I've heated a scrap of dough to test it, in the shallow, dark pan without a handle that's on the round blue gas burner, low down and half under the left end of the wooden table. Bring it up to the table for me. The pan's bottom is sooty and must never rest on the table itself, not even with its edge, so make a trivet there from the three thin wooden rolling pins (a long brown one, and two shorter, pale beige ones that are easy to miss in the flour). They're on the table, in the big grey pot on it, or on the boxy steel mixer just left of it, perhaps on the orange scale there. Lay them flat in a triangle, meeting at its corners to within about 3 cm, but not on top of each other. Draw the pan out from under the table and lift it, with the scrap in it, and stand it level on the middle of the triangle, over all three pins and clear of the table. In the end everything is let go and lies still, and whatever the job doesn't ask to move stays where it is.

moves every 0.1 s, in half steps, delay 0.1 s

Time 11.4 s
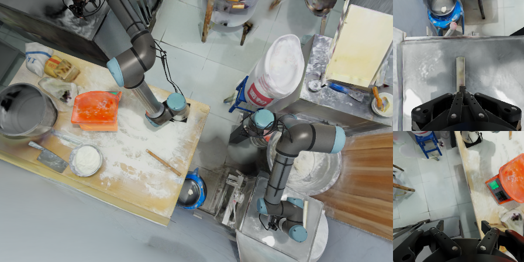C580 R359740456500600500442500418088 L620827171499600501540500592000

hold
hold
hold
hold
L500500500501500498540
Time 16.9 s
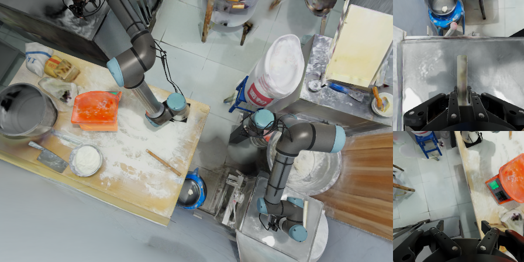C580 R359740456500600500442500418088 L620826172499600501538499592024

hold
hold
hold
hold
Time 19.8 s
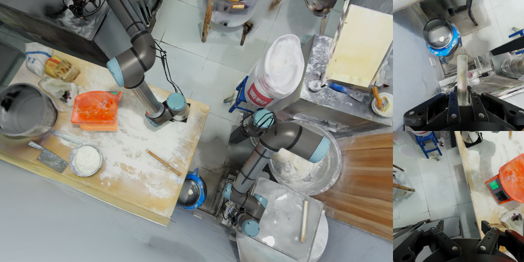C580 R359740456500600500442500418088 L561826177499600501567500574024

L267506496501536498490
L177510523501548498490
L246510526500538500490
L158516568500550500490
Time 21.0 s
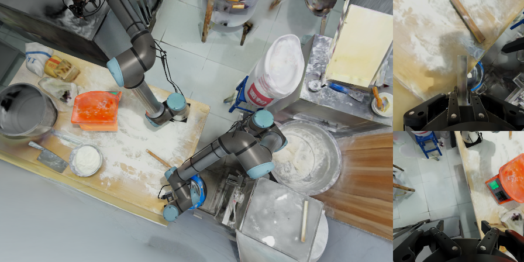C580 R359740456500600500442500418088 L466830195500600501594500533024

L327522626500528500490
L265532696500540500490
L317528661500532500490
L289534712500540500490
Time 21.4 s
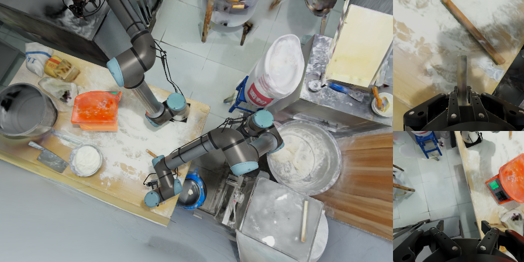C580 R359740456500600500442500418088 L442833212500600500598500520024

L344528665501530498490
L334532696501534498490
L349532696501532498490
L375528675500528500490
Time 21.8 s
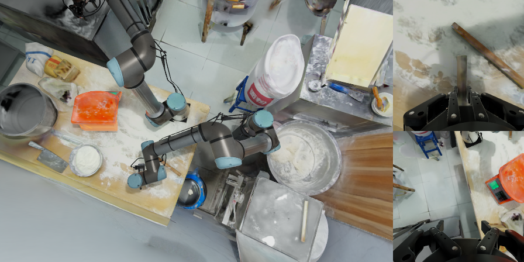C580 R359740456500600500442500418088 L421836234500600501600500506024

L412522629500520500490
L446514581498512499490
L473510543498508499490
L486506520
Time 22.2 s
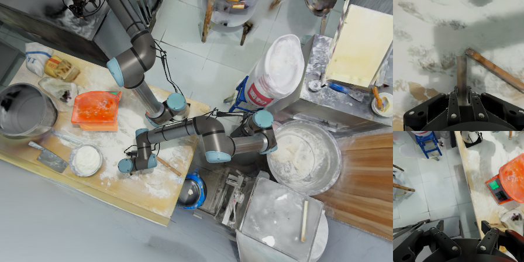C580 R359740456500600500442500418088 L408838251500600501600500497024

L494506508
L496504505
L499504502
hold
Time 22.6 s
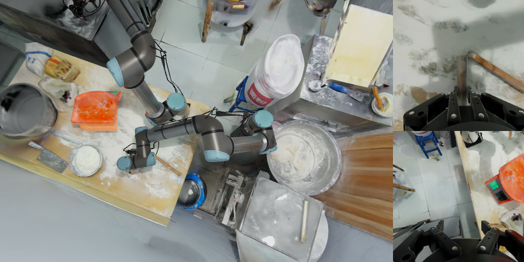C580 R359740456500600500442500418088 L407839253500600500600500495024

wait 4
L500512500
L500524500502498501490
L500534500
L500542500
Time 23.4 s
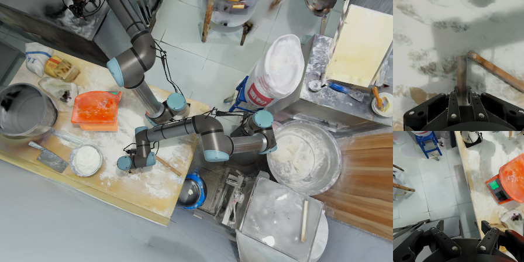C580 R359740456500600500442500418088 L407840253500600500600500495024

L501534498
L501530498
L501524498
L501518498
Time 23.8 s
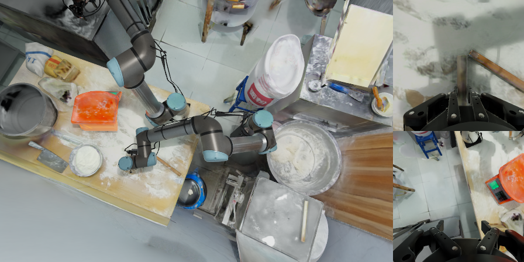C580 R359740456500600500442500418088 L407844253500600500600500495024

L501512498
L501508498500498500515
L501504498500498500515
L501502498500498500515
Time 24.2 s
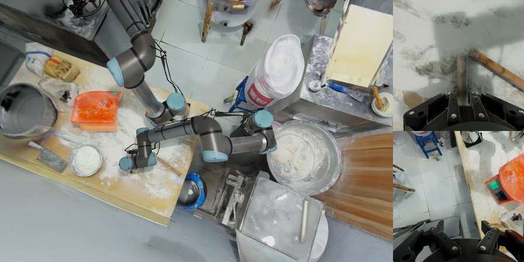C580 R359740456500600500442500418088 L407846253500600500600500495024

L500500500500498500515
L500500500500500500508
hold
hold
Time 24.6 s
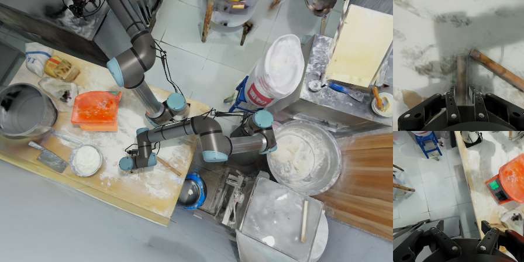C580 R359740456500600500442500418088 L407846253500600500600500496038

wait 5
L500488500500500500519
L500478500500500500519
L500468500500500500519
L498458499500500500518
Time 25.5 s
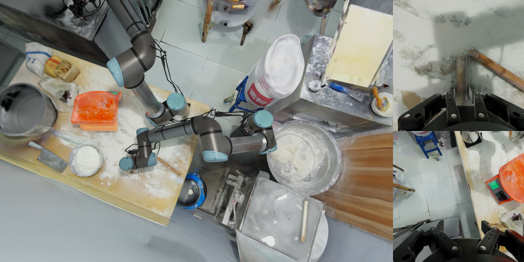C580 R359740456500600500442500418088 L407846253500600501600500496045

L497450501500500500505
L497448501
L497448501
L497448501
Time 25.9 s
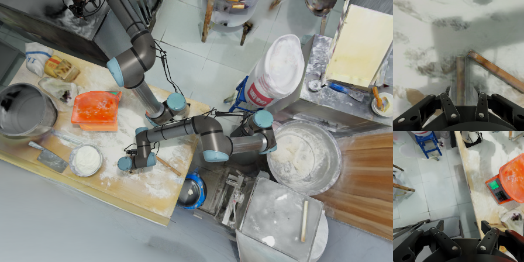C580 R359740456500600500442500418088 L407841253501600501600499496057

L497458501
L496468498
L496478498
L496484498
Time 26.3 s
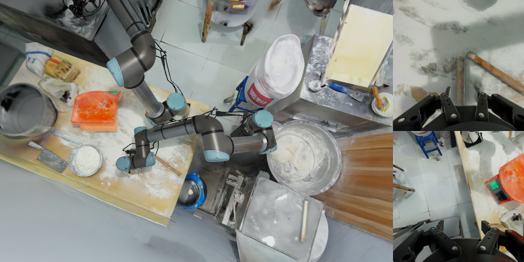C580 R359740456500600500442500418088 L407837253501600501600499496057

L498488499
L498490499
L498492499
L498494499
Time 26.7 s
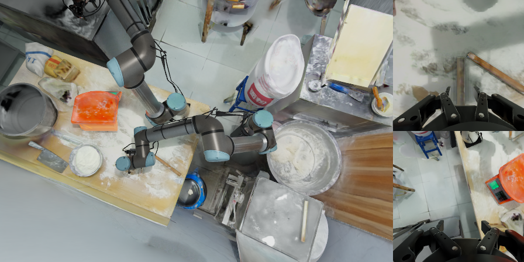C580 R359740456500600500442500418088 L407836253501600501600499496057

hold
hold
hold
hold
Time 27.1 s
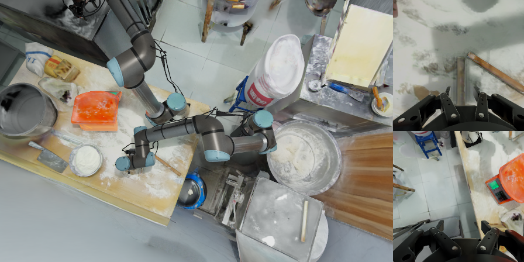C580 R359740456500600500442500418088 L407835253500600501600500496057

hold
L512498484500494500500
L545484433500478500500
L603464358500456500500
L678440279500428500500
L662446304500436500500
L730432257498414499500
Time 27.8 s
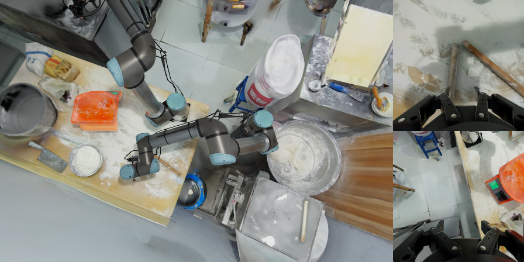C580 R359740456500600500442500418088 L417831239500600501599500511057

L683450319498434499500
L765436278498410499500
L712452333500430500500
L662464378500446500500
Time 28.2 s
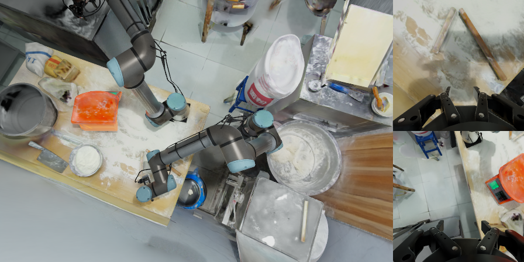C580 R359740456500600500442500418088 L442824213500600500591500542057

L743452352500424500500
L695464389501440498500
L811448353501406498500
L755460388501424498500
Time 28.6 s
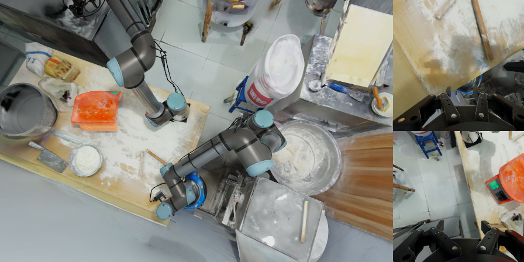C580 R359740456500600500442500418088 L467818196500600500575500566057

L697470421500442500500
L778464417500420500500
L720474443500438500500
L827466441500406500500
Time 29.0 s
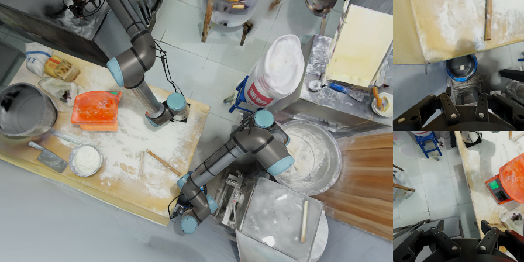C580 R359740456500600500442500418088 L497814183501600501552499586057

L762474461500424500500
L699482477501442498500
L760480493501424498500
L701486500501442498500
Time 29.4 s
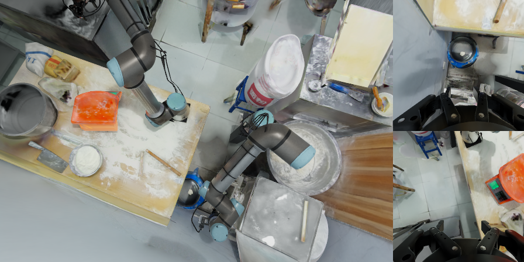C580 R359740456500600500442500418088 L529810177500600501522499598057

L779484519501418498500
L720490522500434500500
L759492546500420500500
L768496565500416500500
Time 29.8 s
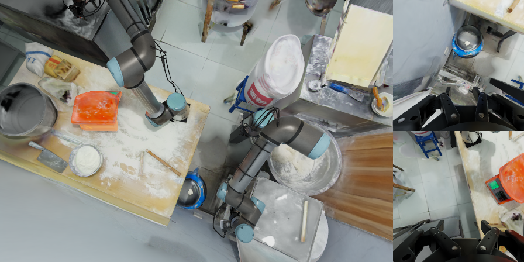C580 R359740456500600500442500418088 L557808178501600501493499600057

L711498558500432500500
L694500563501436498500
L644502555501452498500
L600502541501466498500
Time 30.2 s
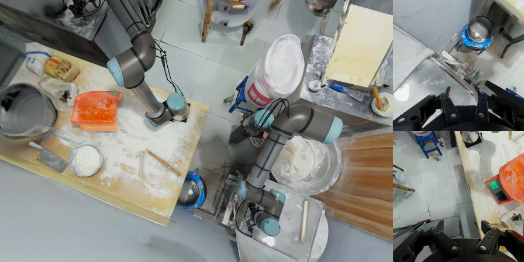C580 R359740456500600500442500418088 L585807185500600501463499593057

L562504527500480500500
L533504515500488500500
L516504508
L507502503
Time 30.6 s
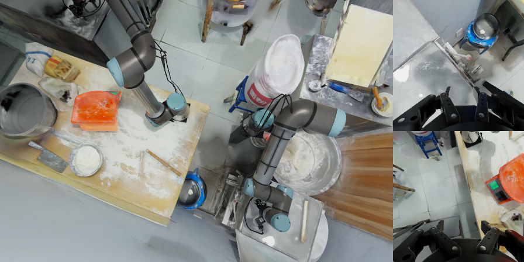C580 R359740456500600500442500418088 L594807189500600501453499588057

L504502502
hold
hold
hold
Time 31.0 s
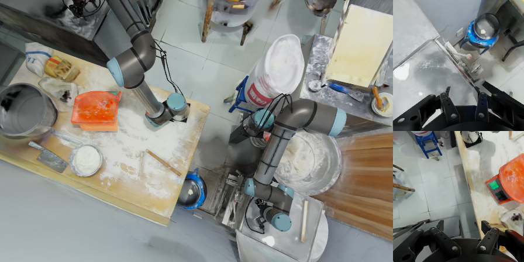C580 R359740456500600500442500418088 L595807189500600501452499588057

hold
L515502487500494500500
L561508451500476500500
L632520408500448500500
L719536365501418498500
L695532382501428498500
L761548374501410498500
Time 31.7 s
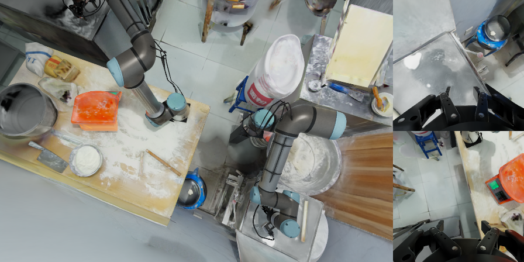C580 R359740456500600500442500418088 L608809180500600501437499578057

L703540413501432498500
L764556415501418498500
L705546442500438500500
L753560447500428500500
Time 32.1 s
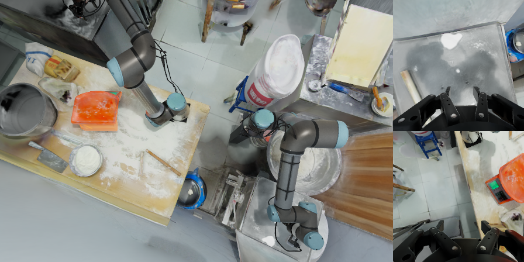C580 R359740456500600500442500418088 L635814167500600502415499553057

L692546465500446500500
L712552474500442500500
L682546485501450498500
L635536491501464498500
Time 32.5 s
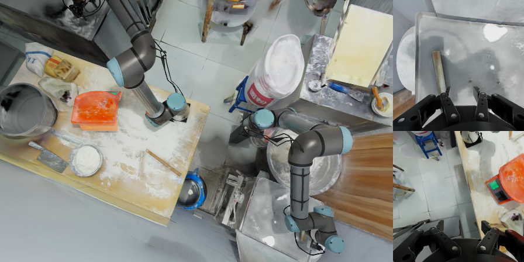C580 R359740456500600500442500418088 L661820162500600502405499530057

L588524496501476498500
L549516499500486500500
L524508500500494500500
L512504499
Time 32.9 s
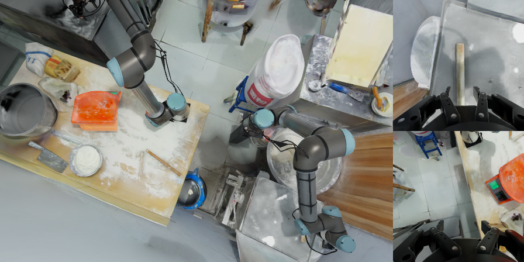C580 R359740456500600500442500418088 L674824162500600502402500518057

L505502498
hold
hold
hold
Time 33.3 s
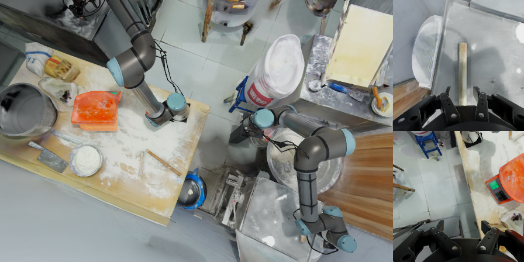C580 R359740456500600500442500418088 L675824161500600502401500517057

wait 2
L497512501500500500486
L495524502500502500486
L492536503503502499486
L491544505
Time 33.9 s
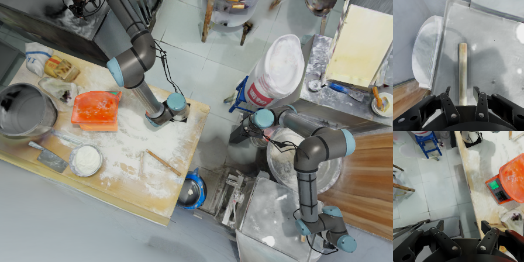C580 R359740456500600500442500418088 L675825161500600502402500517050

L492536503
L495536502
L496534503
L496532503
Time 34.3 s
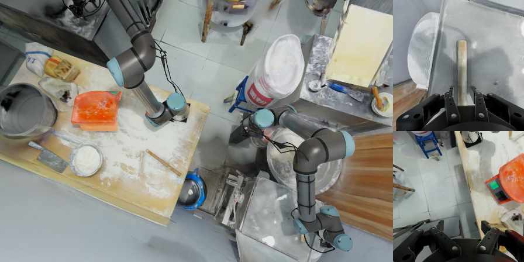C580 R359740456500600500442500418088 L674829161500600503402500518043

L496530503
L496528503
L499520502
L499514502
